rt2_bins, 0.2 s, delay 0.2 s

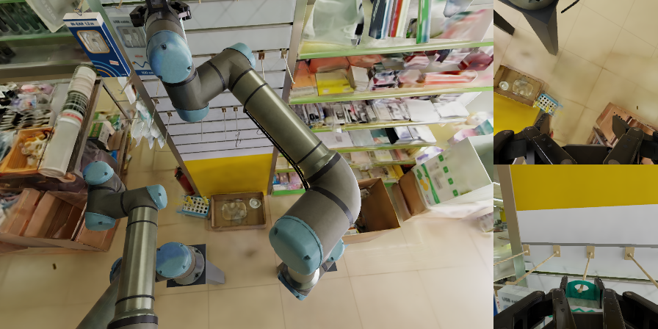R 543 181 1912, 96 20 -17, 20 -98 -3, 39. L 222 479 1320, -1 15 -99, -40 91 14, 87. Camera -123 9 2245, 47 -3 -88, -9 -100 -2

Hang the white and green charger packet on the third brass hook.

0 129 128 129 127 124 128 254 128 128 128 128 128 128 1
